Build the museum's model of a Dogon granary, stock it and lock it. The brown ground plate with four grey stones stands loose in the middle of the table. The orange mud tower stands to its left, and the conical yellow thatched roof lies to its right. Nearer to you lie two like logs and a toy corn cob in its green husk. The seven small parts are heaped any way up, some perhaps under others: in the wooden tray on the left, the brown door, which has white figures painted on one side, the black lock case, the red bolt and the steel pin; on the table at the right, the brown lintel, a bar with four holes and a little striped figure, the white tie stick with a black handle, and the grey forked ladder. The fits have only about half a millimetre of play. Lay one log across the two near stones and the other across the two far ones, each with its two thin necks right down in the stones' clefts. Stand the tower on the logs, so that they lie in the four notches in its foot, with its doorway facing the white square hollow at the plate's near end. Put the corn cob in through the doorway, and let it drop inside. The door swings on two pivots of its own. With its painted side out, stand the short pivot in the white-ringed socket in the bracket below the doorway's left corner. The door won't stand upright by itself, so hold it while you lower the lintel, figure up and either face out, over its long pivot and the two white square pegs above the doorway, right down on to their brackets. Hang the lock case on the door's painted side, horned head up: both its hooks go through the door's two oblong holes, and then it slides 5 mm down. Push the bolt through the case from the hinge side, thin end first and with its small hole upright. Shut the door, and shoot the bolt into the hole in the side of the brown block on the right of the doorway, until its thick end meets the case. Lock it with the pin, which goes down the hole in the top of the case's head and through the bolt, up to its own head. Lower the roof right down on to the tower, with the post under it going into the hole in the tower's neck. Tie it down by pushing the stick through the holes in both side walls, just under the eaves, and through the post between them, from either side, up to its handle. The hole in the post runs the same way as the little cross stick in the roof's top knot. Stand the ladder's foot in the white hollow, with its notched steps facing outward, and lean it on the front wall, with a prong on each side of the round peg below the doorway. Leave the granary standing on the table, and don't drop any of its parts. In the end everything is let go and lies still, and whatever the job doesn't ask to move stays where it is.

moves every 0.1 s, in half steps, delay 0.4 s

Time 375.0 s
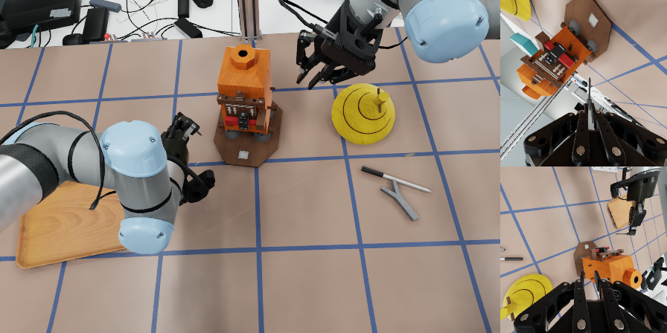C565 R522631362456590500414458529025 L456646355499539592420555476010

L547478500516516526491
L537484500514512520491
L537484500514510520491
L538484502514510520491
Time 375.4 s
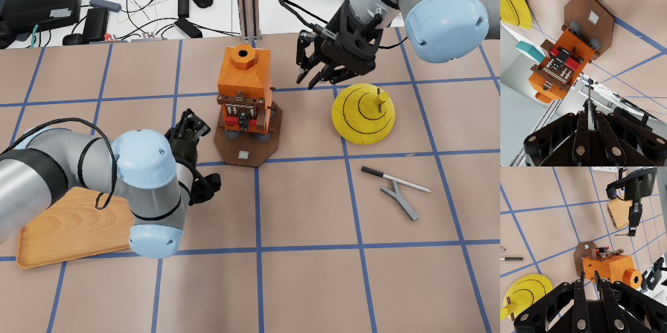C565 R522631362456590500414458529025 L462644355501532595413547485010

L543484501515512521491
L545482501516512523491
L537486500513510518491
L538484499514510520491
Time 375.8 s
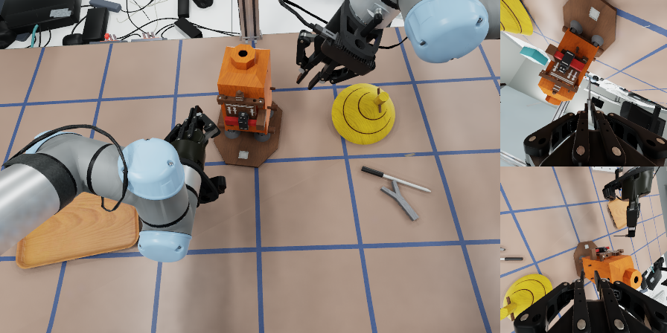C565 R522631362456590500414458529025 L466641355504527596409540493010

L538484499514510520491
L541482499515510521491
L544482500516510523491
L540484501514508520491
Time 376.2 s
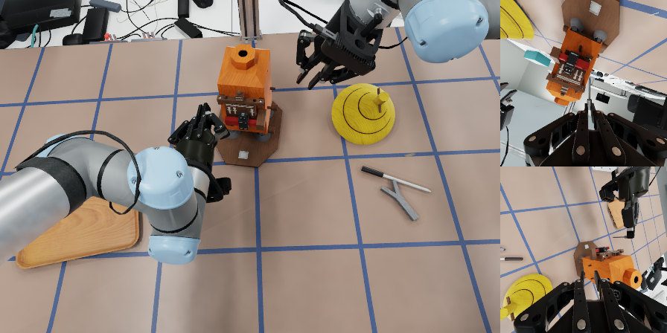C565 R522631362456590500414458529025 L471639355506521598405532499010

L541484499514508520491
L540484498514508520491
L540484498514508520491
L540484498514508520491
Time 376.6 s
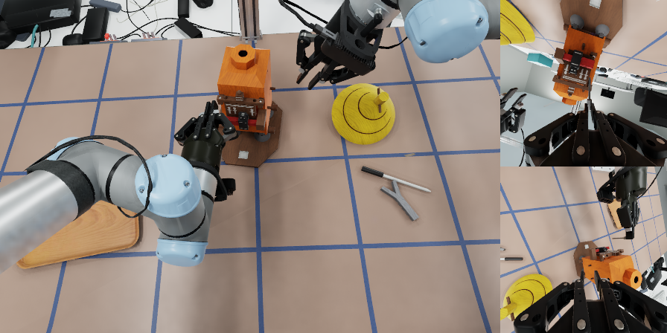C565 R522631362456590500414458529025 L476637355509516598403523505010

L537484498513506518491
L533486499513506515491
L529492504510504512491
L523496509509504511491
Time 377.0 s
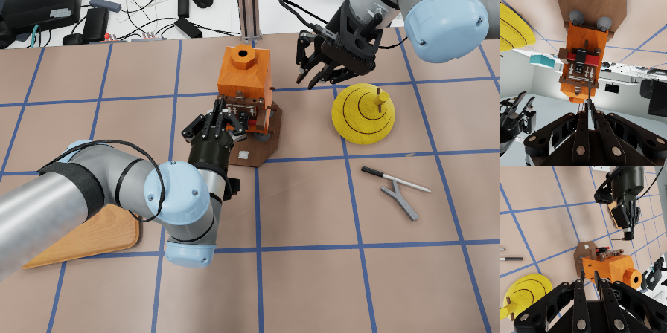C565 R522631362456590500414458529025 L480635355511511599402515509010

L522502513506502508491
L518502516505502506491
L516504516504502505491
L514504514504502505491
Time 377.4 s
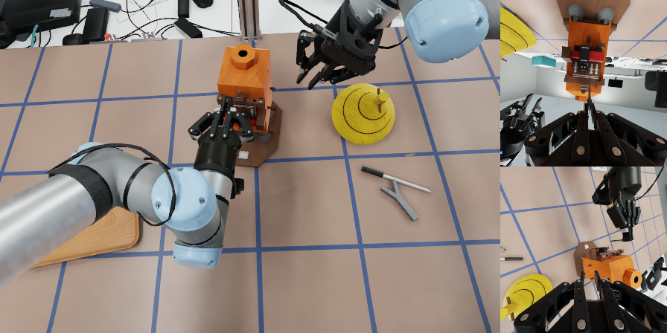C565 R522631362456590500414458529025 L484633355513507599401508512010

L513504513
L513502513504502505491
L512502511
L512502511
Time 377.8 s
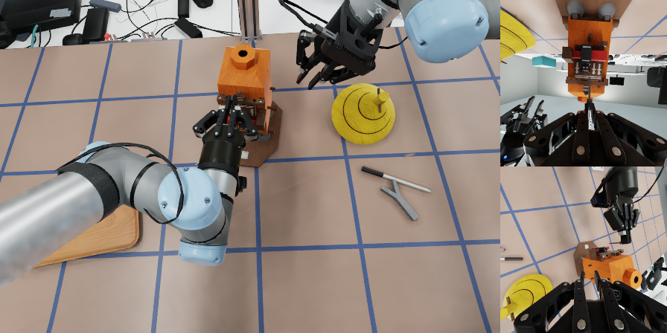C565 R522631362456590500414458529025 L486634356514505599401504513010

L511502509
L511502509504500502491
L509500508
L508500509
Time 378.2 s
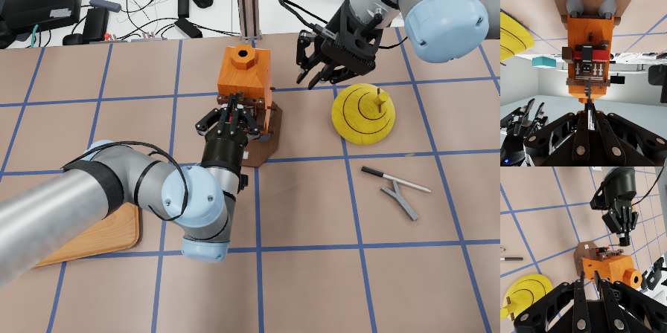C565 R522631362456590500414458529025 L487634358514504599401502514010

L506500508
L506500508501502502491
L506500508
L508502506503502503491
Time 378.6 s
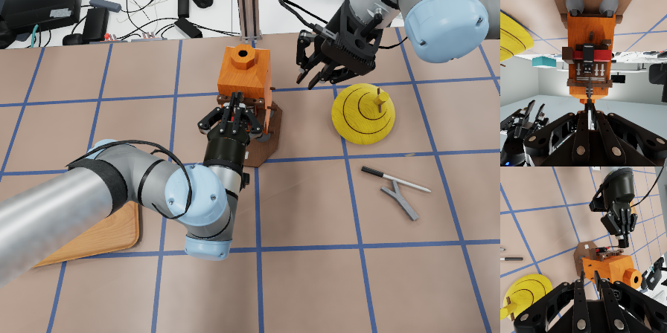C565 R522631362456590500414458529025 L488635359514503599401501514010

L506502508
L506502508
L506500508
L506500508
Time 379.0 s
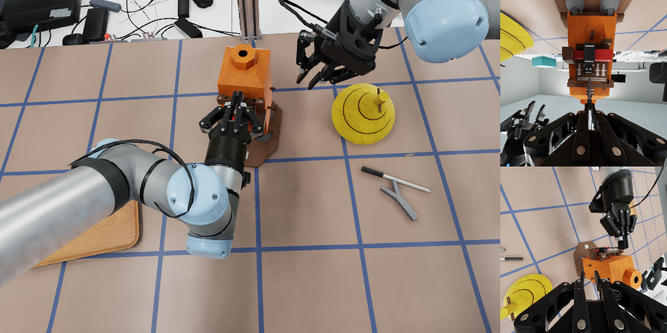C565 R522631362456590500414458529025 L489635359515503599401501515010

L505500506
L504500505
L504498502
hold
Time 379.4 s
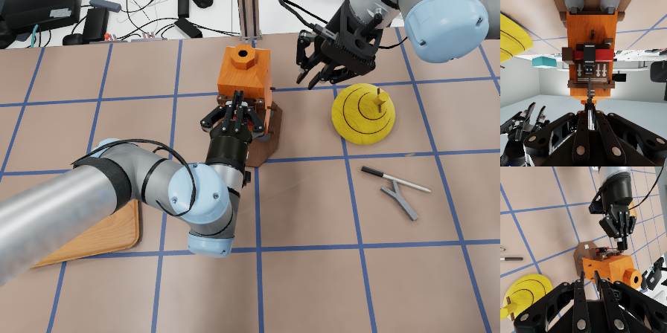C565 R522631362456590500414458529025 L489635360515502599401500515010

hold
hold
hold
hold
hold
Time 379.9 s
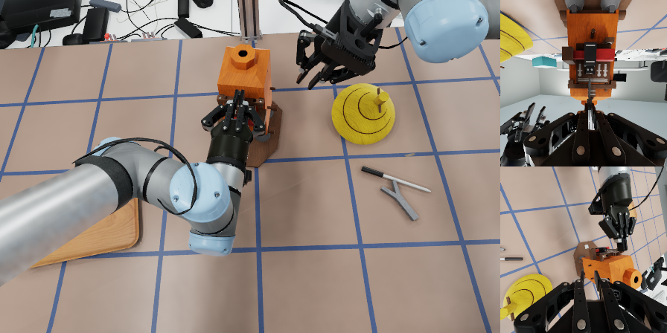C565 R522631362456590500414458529025 L490635361515502599401500515010

L499502498503500500491
L497502497
L496504495
L498504494
L497504497
L497504497
L499506498
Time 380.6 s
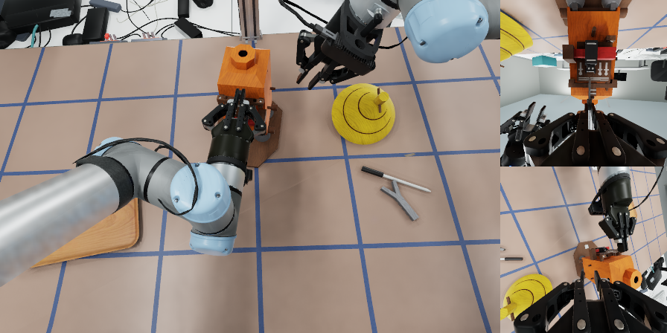C565 R522631362456590500414458529025 L490635361515501599401500515010

L499508498
L499508498
L500510500
L500510500
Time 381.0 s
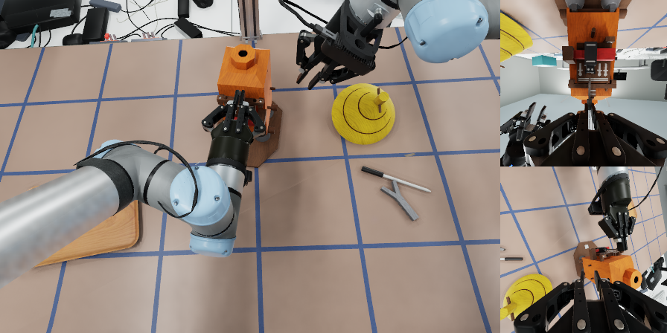C565 R522631362456590500414458529025 L490635360515500599401499515010

L500510500
L500510500
L500510500
L500510500
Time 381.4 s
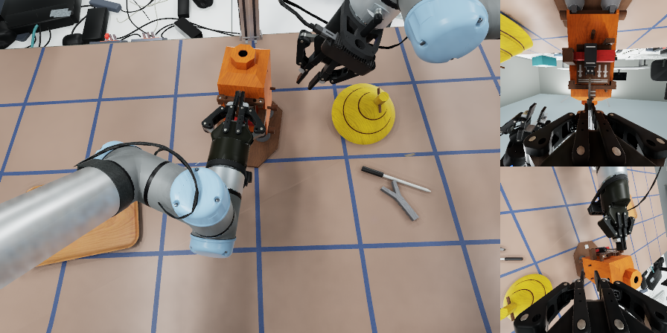C565 R522631362456590500414458529025 L490636360515500599401499515010

L500510500
L500510500
L499510498
L499510498
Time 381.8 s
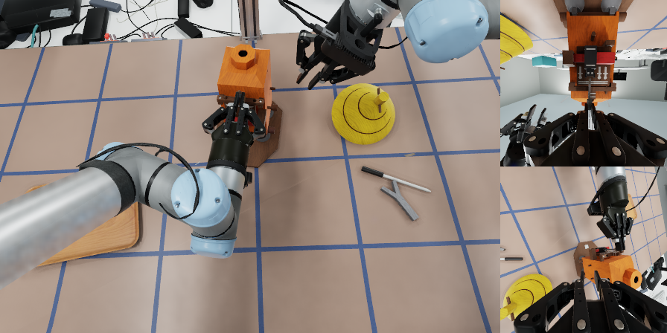C565 R522631362456590500414458529025 L490637360515500599401499515010

L497510500
L498510501
L498510501
L498510501
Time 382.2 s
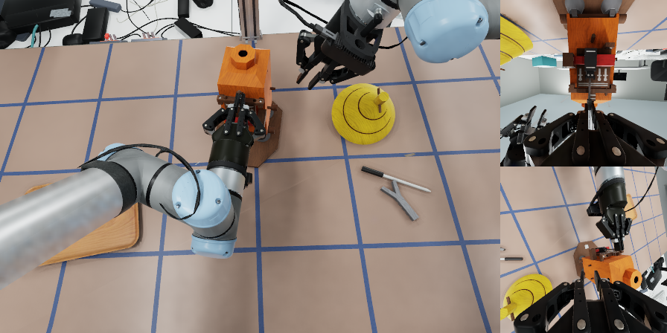C565 R522631362456590500414458529025 L490638360515500599401499515010

L500510500
L500510500
L500510500
L500510500
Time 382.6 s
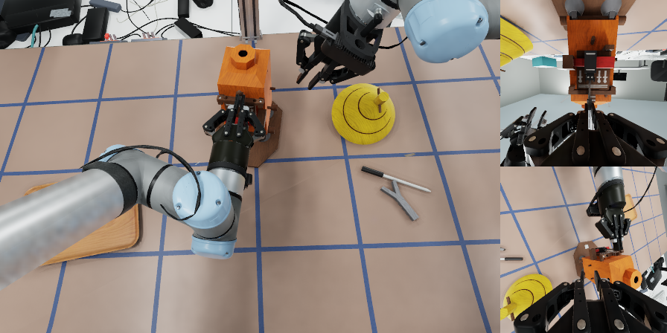C565 R522631362456590500414458529025 L490639360515500599401499515010

L500510500
L500510500
L500510500
L500510500
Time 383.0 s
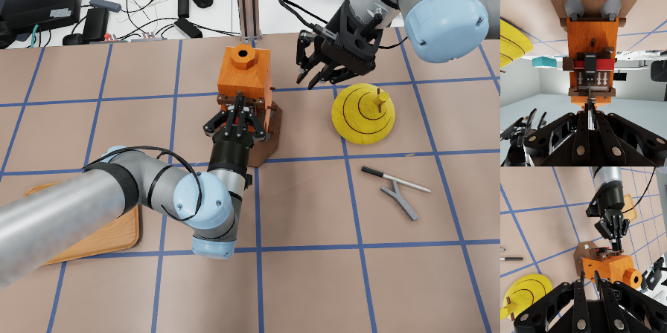C565 R522631362456590500414458529025 L490640360515500599401499515010

L497510500
L497508500
L497508500
L498508501
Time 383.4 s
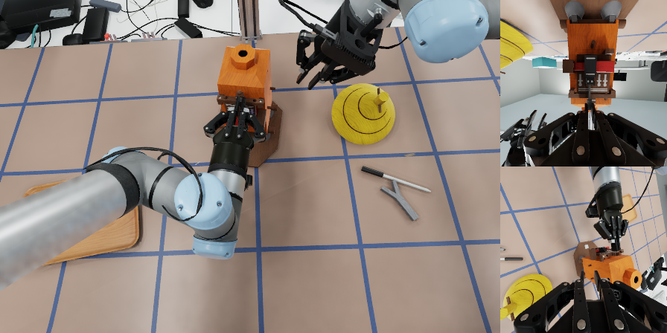C565 R522631362456590500414458529025 L490641360515500599401499515010

L500510500
L500510500
L500510500
L500510500
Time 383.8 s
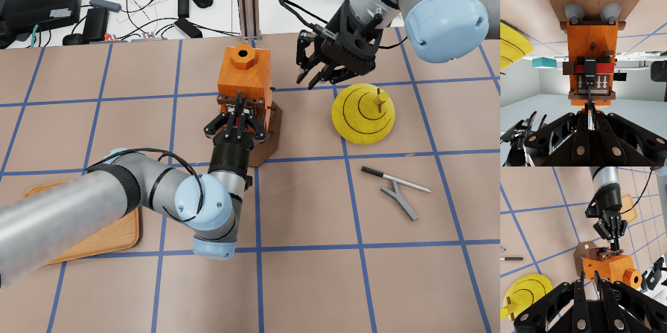C565 R522631362456590500414458529025 L490642360515500599401499515010

L500510500
L500510500
L500510500
L500510500
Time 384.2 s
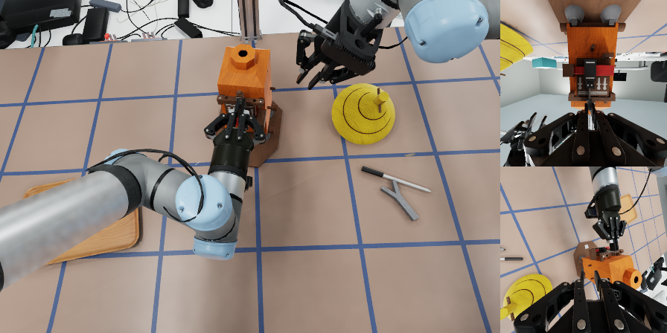C565 R522631362456590500414458529025 L490643360515500599401499515010

L500510500
L500510500
L500510500
L499510498
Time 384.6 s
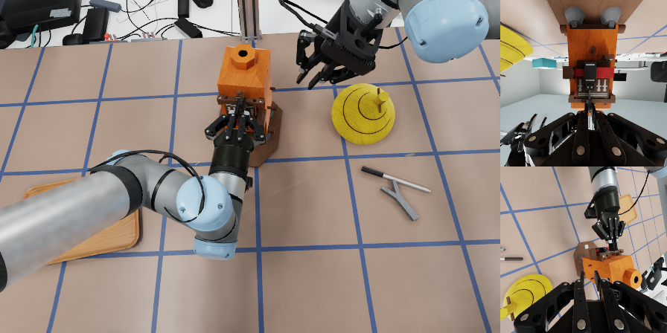C565 R522631362456590500414458529025 L490644360515500599401499515010

L499510498
L499510498
L498510501
L498510501
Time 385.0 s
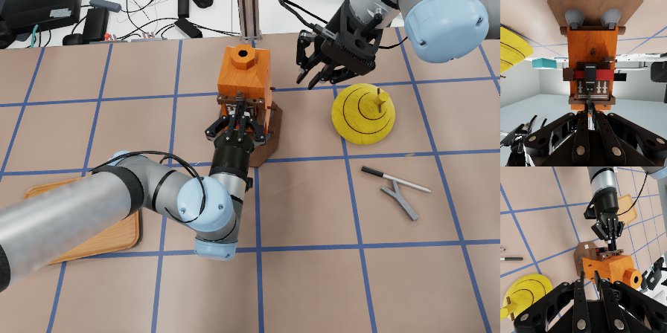C565 R522631362456590500414458529025 L490645360515500599401499515010

L498510501
L498510501
L500510500
L500510500
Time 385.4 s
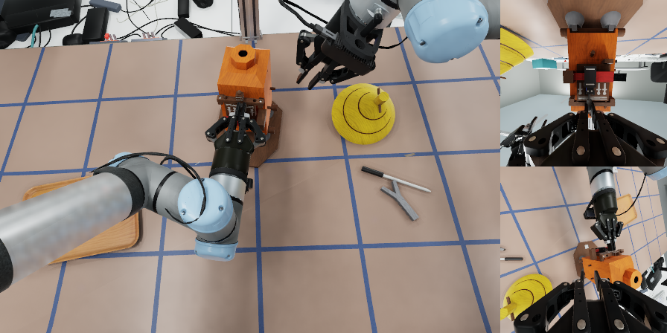C565 R522631362456590500414458529025 L490646360515500599401499515010

L500510500
L500510500
L500510500
L499510498
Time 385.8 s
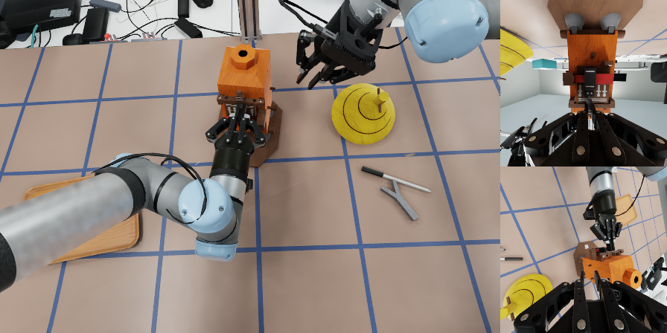C565 R522631362456590500414458529025 L490647360515500599401499515010

L499510498
L499508498
L500506500
L498504501
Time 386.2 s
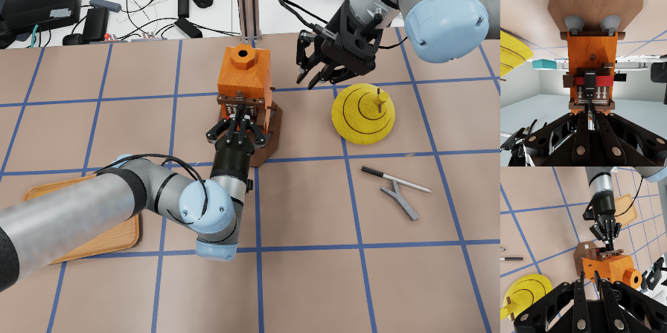C565 R522631362456590500414458529025 L490648360515500599401499515010

hold
hold
hold
hold
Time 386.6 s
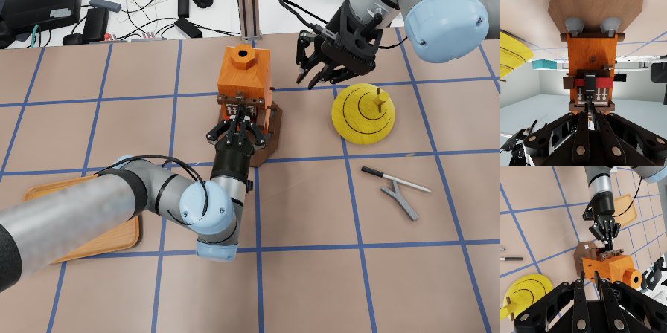C565 R522631362456590500414458529025 L490648360515500599401499515010

L500502500503500500514
L500502500503500500512
L500500500503500500512
L500500500500500500512
L500500500500500500507
hold
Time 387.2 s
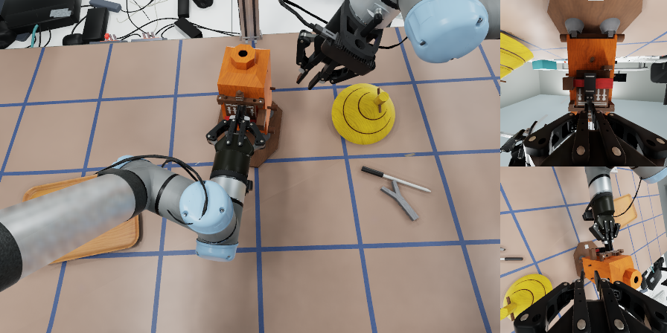C565 R522631362456590500414458529025 L490649360515500599401499515010

hold
hold
hold
hold
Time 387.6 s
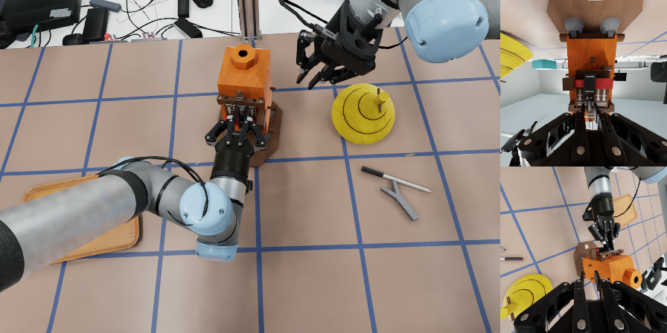C565 R522631362456590500414458529025 L490649360515500599401499515022

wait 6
R513502503502498499531 L499498490
R524506504503496495531 L499498483
R534510506504494492531 L497500474
R542512507504494489530 L494502468
R546514506505492488515 L495502465
R549514506504492486500 L495502465
R546512506505494488500 L496502467
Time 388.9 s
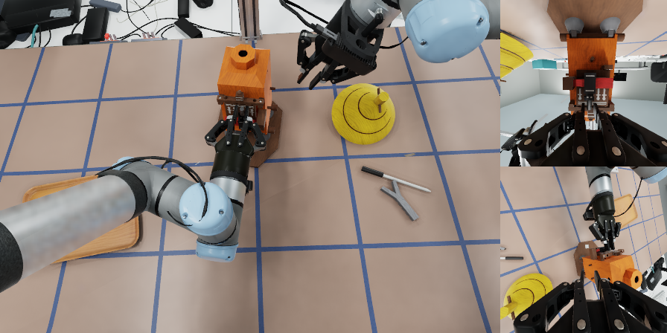C565 R523631362457590500414459528032 L490649360515499599401499515022

R546512506505494488500 L493498467
R546512506504494489500 L493494467500502503500
R548512507504492486500 L490490466499502506500
R550512507504492486500 L490488466499502506500
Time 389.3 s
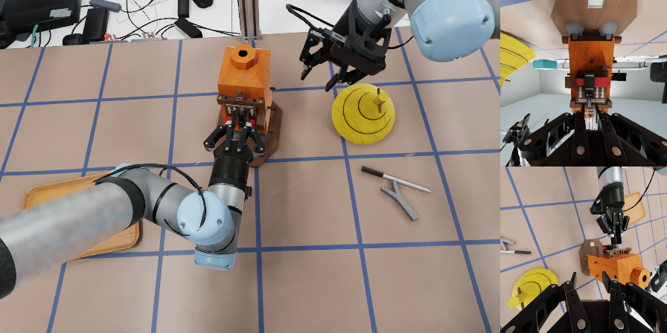C565 R528633363461592501411462525055 L489649356515499599401499515022

R550512507504492486500 L492488465499502508500
R550514507504492486500 L492486465499502508500
R546512506503494487500 L491488468498504507500
R545514507503494487500 L490480472498504510500
